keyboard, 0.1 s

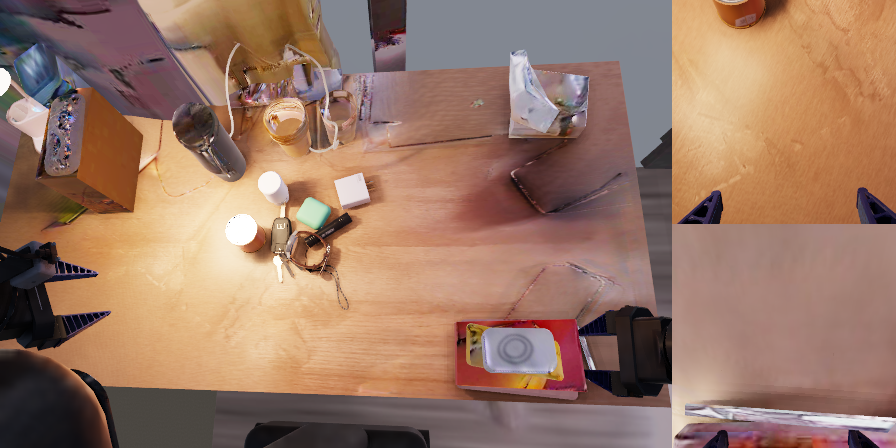R 278 840 26, -46 89 3, -6 0 -100, 53. L -424 643 103, 50 84 23, 44 -1 -90, 61. Camera 857, -12 95 28, 99 13 0

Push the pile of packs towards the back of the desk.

R> a10 w1 L> a1 f4 s1 k1 q1 j2 x1
